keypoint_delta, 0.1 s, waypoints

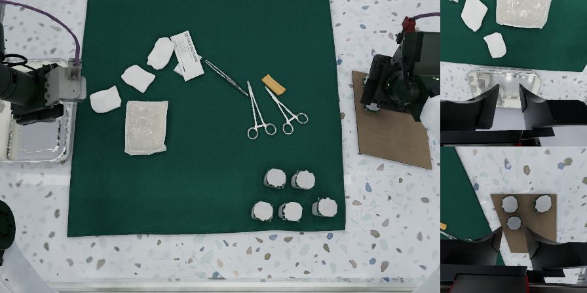R 336 796 305, 11 88 47, 97 0 -23, 54. L -355 734 266, 36 93 7, 9 4 -99, 45. Camera 843, -2 97 24, 100 2 0

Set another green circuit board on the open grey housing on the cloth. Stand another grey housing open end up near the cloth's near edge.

R499496500497499503506499502 L441506528485506501487507493
